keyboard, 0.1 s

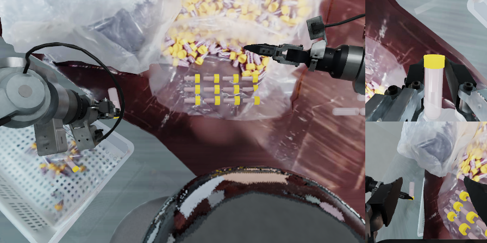R 150 606 358, -93 22 30, 35 79 50, 70. L -161 724 238, 34 92 22, -94 35 -4, 22. Camera 1233, 0 96 29, 100 0 0

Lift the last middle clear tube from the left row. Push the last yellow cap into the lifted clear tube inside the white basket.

R> d1 r1 z4 L> a3 f2 s3 q1 x22
